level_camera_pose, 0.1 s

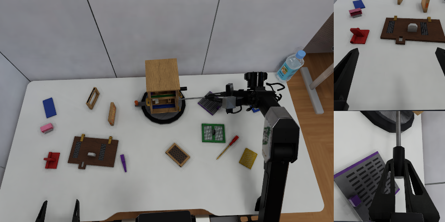R 177 811 441, -88 41 26, -7 -64 76, 14. L -344 778 32, -6 15 99, 100 4 6, 97. Camera 879, -1 91 42, 100 1 0
R544703360412541526493436576014 L414694258494515599600504506097

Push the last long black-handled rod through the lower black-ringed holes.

R543703360412541526493436576000
